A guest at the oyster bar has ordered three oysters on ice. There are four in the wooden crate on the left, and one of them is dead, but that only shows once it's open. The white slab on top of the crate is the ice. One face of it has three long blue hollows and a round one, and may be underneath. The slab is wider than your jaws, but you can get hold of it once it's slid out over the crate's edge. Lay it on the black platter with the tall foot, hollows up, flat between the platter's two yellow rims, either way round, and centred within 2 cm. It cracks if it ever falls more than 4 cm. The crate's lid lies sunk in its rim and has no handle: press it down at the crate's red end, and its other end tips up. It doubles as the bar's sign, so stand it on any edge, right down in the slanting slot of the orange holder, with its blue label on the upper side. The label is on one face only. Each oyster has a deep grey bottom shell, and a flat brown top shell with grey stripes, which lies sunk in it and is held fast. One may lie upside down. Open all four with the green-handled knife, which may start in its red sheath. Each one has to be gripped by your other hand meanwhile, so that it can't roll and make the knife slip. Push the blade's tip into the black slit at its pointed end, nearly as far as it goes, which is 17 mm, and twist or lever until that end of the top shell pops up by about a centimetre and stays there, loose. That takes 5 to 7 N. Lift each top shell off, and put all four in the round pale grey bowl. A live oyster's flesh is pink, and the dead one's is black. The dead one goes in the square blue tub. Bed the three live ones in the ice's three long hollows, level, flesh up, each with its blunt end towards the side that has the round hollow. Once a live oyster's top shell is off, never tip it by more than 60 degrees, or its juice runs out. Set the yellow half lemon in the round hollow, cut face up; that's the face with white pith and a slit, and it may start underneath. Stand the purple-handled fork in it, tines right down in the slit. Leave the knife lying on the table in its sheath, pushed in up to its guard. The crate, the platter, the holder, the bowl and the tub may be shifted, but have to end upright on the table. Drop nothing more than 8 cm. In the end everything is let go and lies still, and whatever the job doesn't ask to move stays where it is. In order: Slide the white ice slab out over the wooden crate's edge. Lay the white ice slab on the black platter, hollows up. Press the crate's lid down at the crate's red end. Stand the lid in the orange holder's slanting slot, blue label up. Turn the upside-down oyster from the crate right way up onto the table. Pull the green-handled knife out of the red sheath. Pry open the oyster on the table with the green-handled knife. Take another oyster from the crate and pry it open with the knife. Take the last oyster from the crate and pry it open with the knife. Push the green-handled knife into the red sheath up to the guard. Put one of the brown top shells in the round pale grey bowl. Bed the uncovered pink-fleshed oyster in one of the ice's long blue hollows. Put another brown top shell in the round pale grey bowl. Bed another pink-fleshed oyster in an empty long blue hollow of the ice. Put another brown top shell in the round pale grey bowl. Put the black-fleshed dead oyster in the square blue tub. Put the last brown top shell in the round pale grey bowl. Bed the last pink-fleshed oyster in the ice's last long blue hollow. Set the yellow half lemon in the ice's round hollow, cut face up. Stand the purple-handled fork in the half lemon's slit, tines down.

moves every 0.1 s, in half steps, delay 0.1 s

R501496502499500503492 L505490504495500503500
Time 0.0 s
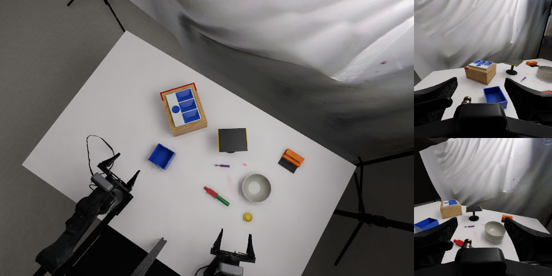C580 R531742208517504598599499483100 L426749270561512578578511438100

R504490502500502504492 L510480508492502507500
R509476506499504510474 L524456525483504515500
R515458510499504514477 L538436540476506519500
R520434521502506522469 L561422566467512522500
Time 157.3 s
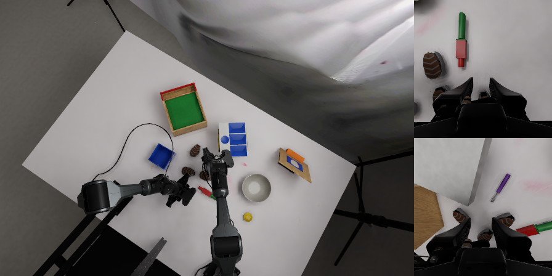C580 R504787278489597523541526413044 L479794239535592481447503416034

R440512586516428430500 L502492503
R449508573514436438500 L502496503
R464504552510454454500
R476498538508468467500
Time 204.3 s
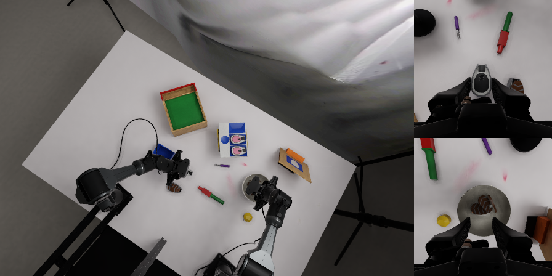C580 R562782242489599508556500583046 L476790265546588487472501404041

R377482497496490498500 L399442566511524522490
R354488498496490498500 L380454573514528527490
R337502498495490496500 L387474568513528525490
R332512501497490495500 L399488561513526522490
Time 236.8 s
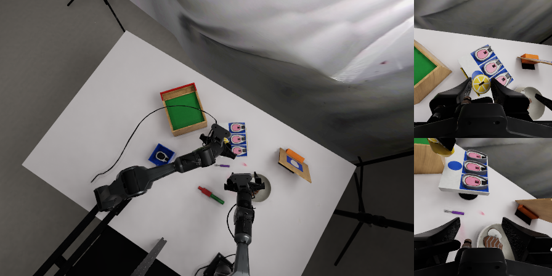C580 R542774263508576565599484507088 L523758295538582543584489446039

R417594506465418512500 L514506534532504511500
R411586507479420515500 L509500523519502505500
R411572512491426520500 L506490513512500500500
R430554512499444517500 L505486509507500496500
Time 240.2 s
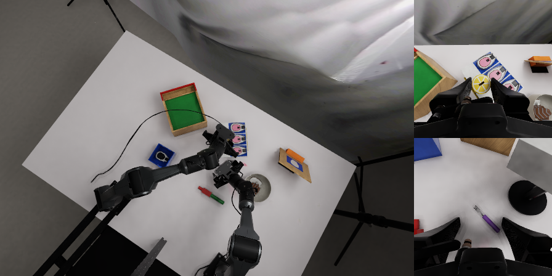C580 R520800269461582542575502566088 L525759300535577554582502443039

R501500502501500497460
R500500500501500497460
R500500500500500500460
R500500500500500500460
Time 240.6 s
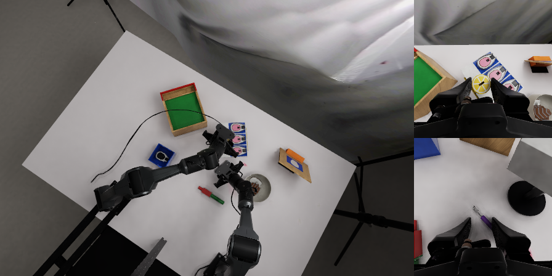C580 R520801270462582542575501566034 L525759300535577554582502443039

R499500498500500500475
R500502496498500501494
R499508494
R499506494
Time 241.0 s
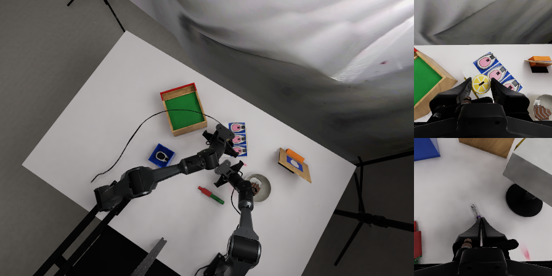C580 R521800270462582543575500566000 L525760300535577554582502443039

R499506494
R499506494
R499504494
R500504496
R500504496
R500504496
R500504496
R498504497
R498504497
R498504497
R500504496
R498504497
R498502497
R498502497
R501502497
R501502497
R499502498
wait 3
R500498496
R500494496
R500486496
R500480496
R502478496
R503474501
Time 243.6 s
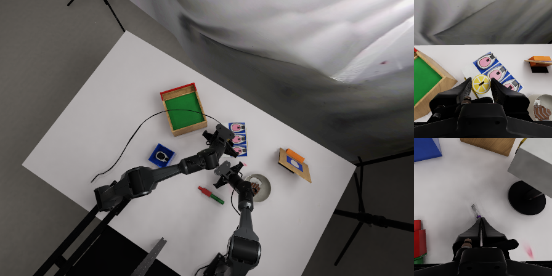C580 R520800269461582541575502566000 L525760300535577554582502443039

R503474505505498497540
R505476511506500499540
R507476515508500498529
R509474518510502497509
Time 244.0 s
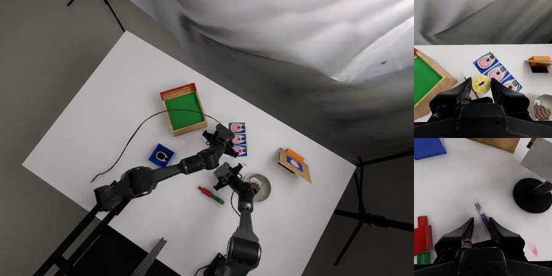C580 R519800266460583539574504567035 L525760300535577554582502443039

R509472523510502497500
R509472523510502497500
R509472523510502497500
R508476521508502498500
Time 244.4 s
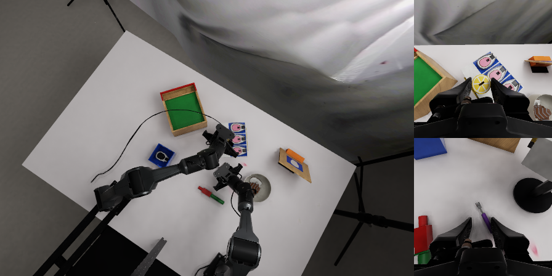C580 R519800266461583539574504567040 L525760300535577554582502443039

R508482516506502499500
R506490510
R504496507
R505498504
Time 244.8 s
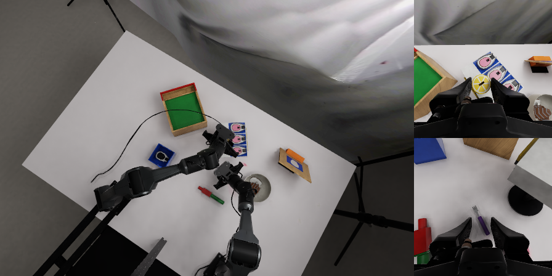C580 R520797268461582541574501567040 L525760300535577554582502443039

hold
hold
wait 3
R501504497500496500500 L500500500500506500500
R502508496499494498500 L500502500500514500500
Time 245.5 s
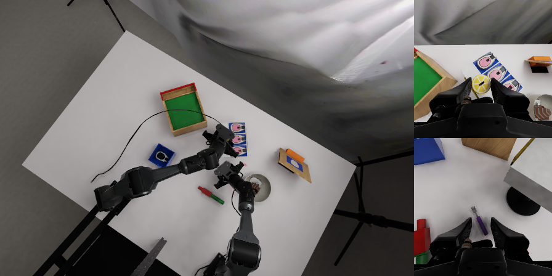C580 R520797269461582542575501567040 L525760300535577553582502443039

R506512494499490498500 L502506499500532500500
R508518490497484499500 L503508501500546500500
R507522489497480499500 L500510504500560500500
R503524486496478500500 L501510506503568501500
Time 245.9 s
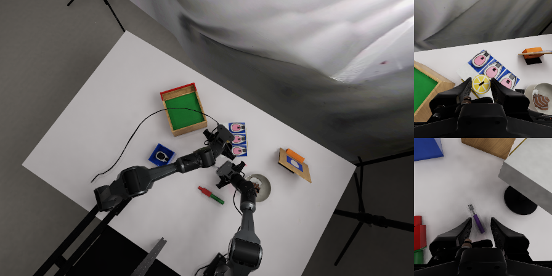C580 R523797269462582541573499569040 L525761298544577546570502428039

R499520487496472500495 L502510503502564499500
R494516487496466500495 L504508500502556499500
R492514486496460500493 L504510500501540497500
R489512486496456500495 L503510501499528498500
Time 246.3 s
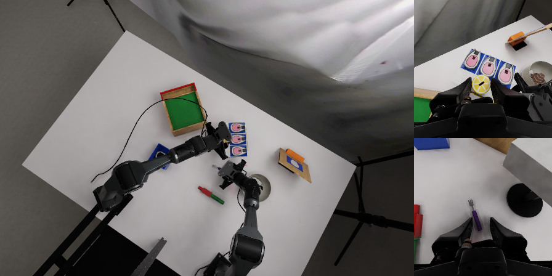C580 R524799269457583536563499578034 L525762298557577528541503409039

R489512486497464502500 L502518503499514498500
R489512486495472503500 L500526504
R490510487495484503500 L500534504
R490510487495490503500 L500536507
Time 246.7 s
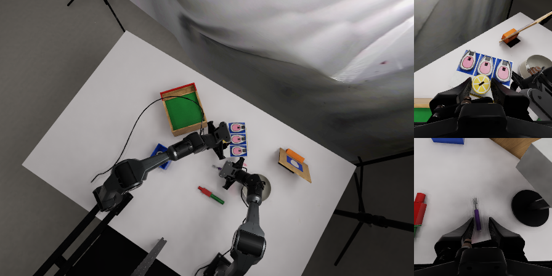C580 R524800268452584527548499588031 L525764298560576523532503405039

R491510489497494502500 L500530507
R491508489498494504500 L500526507
R491508489498494504495 L500520507
R492508491497496502495 L500518507
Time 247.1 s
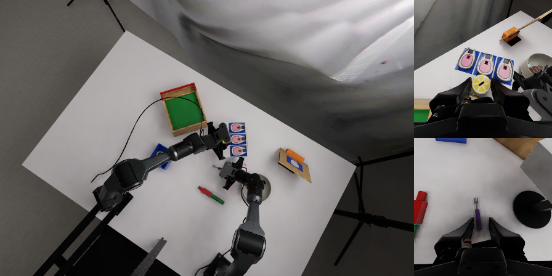C580 R524800268452584526547499588030 L525766298561576523532503405039

R494504494497498502492 L500516507
R496502498498500501492 L499516505
R496502498498500501492 L499514505
R499500498500500500492 L500506504
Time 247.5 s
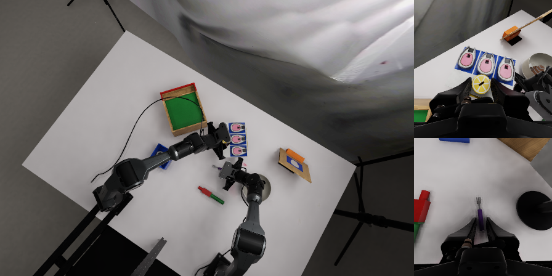C580 R523801267451583525546500589019 L525768298560577522532502405039

R500500500500500500492 L499502503
R500500500500500500494
R500500500500500500495
R500500500500500500495
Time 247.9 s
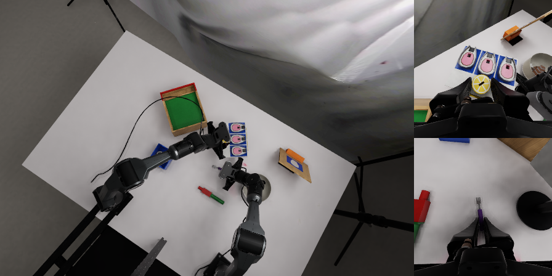C580 R523801267451583525546500589009 L525768299560577522533502406039

R500500500500500500495
R500500500500500500495
R500500500500500500506
hold
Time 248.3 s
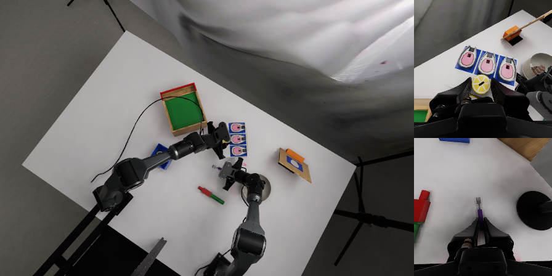C580 R523801267451583525546500589009 L525768299560577522533502406039

hold
hold
R500500500500500500490 L500502500500500500514
L500502500500500500512
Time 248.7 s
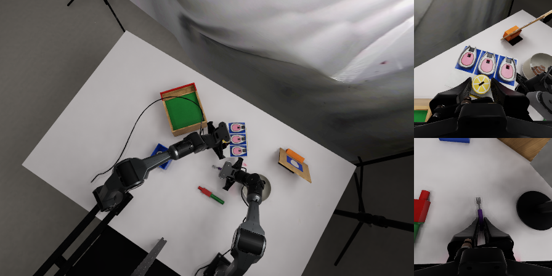C580 R523801267451583525546500589009 L525768299560577522533502406041

L500500500500500500507
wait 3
R499500498 L500494500
R499498498 L500490500
R499498494 L499484498
R499496491 L499476498
R497496483500504500492 L481474495
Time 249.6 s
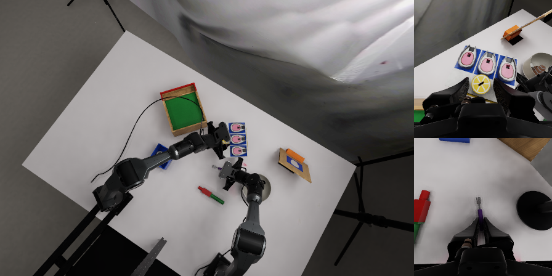C580 R523801266451583525546501589009 L525768299560577522533502405051

R497496476 L464470491
R497496472502508499492 L427476483
R498494473502510499492 L399484477
R501482474503510498492 L370488471
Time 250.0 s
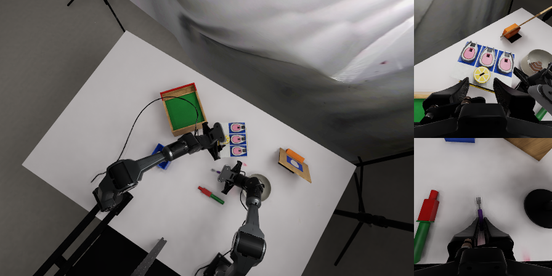C580 R522801261450583524547503588009 L517766297559578522533501405051

R500468477503508498492 L355488469
R504450484506502494492 L356488468
R504440488506498491492 L362488469503500498500
R508426502507486477492 L394490475
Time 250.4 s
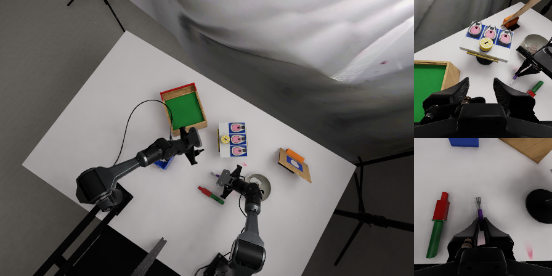C580 R521796258452584526549501587009 L493765291559578521533501406051

R506418510507474465492 L418490480
R511398530513456445492 L453492489
R515382547517444431492 L477492493
R518372557521436422492 L491494496
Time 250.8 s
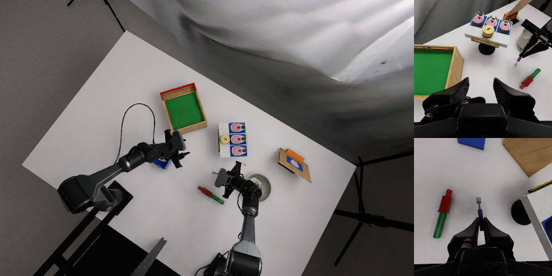C580 R523783260466591523531488594009 L481764289559577522533502406051

R522368559520434418492 L496494498
R521380562520438413492 L496494498
R519392566522440412492 L498494497
R511416575523446411492 L498494497
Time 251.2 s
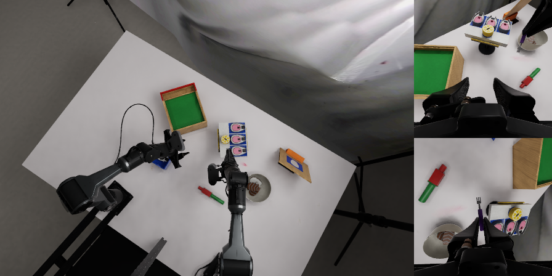C580 R526763271499596527486473595009 L480764288560577522533502406051

R507434585523448411492 L499496498
R502446592526450412493
R498448597529450412493
R494450595531454420493
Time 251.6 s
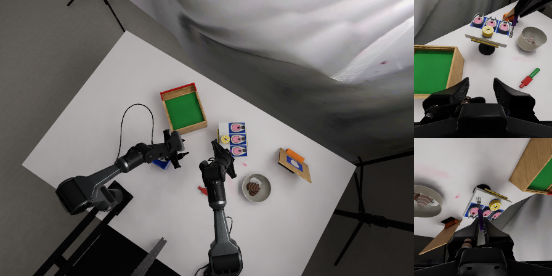C580 R527754283534584542447480582008 L480764288560577522533502406051

R491450590528456427493
R491466571523466446493
R492486552517476462493
R493506530511486479493
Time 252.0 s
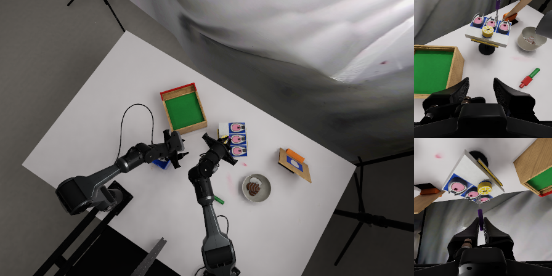C580 R527748296550562560425496566008 L480764288560577522533502406051

R493516519505492490493
R490514511505494497493
R491510508504494500493
R491502508504494500493
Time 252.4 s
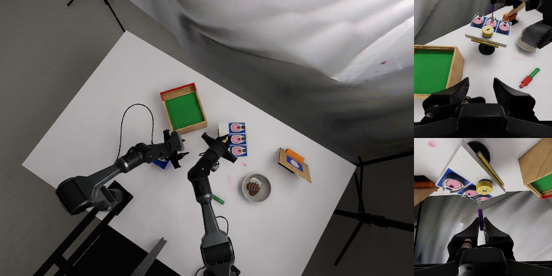C580 R528751298552558563423499564008 L480764288560577522533502406051

R491498508504494500493
R491494508
R492494507
R492494507
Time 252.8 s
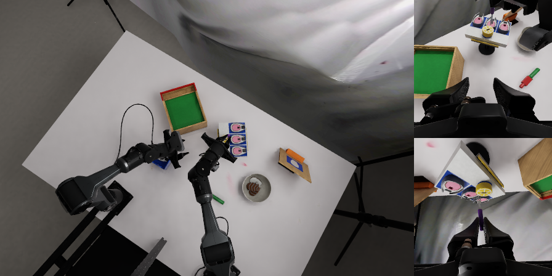C580 R527751298552557564423499564008 L480764288560577522533502406051

R492494507
R494494506
R495494503
R497496502
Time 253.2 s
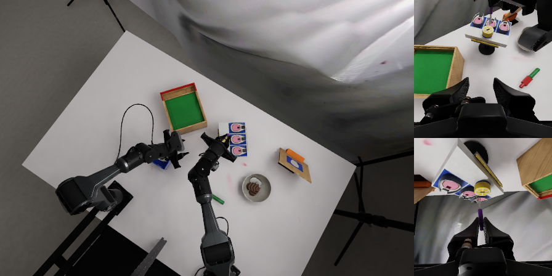C580 R527751299551557565422499562008 L480764288560577522533502406051

R498496501
hold
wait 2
R499502498503502505493
R496506498508504509493
